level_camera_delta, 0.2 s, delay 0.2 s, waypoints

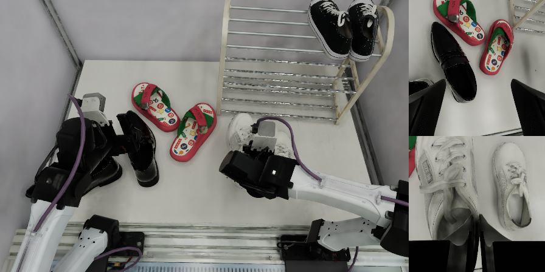R 155 786 382, 15 55 82, 99 -6 -14, 5. L -216 691 411, 20 44 88, 96 -27 -9, 87. Camera 975, 0 86 50, 100 0 0

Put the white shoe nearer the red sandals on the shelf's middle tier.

R498409550506507494495 L500500500
